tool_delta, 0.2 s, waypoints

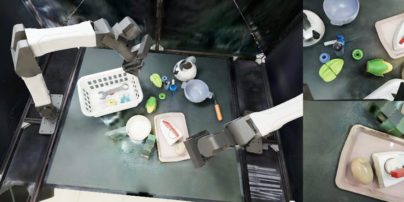R 207 742 134, -43 90 -4, -39 -14 91, 50. L -48 671 448, 60 78 -16, -22 -3 -97, 39. Camera 832, 2 91 41, 100 -2 0

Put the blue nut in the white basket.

R500500500500500500501 L520458539518493468502
